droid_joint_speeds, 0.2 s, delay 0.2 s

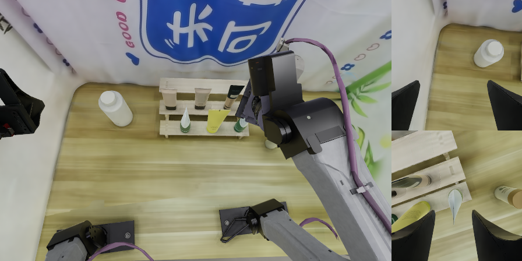R joints 12 67 63 -52 23 31, 277 -221 199, 58 -28 -76, -44 -90 -1, 47. L joints 15 58 76 -52 14 9, 275 271 315, 83 -1 -55, -1 -100 1, 87. Camera 85 -20 663, 31 -9 -95, -11 -99 6

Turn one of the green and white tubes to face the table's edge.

[0.09, -0.01, -0.36, 0.32, 0.06, 0.07, 0.54, 0.00, 0.00, 0.00, 0.00, 0.00, 0.00, 0.00]
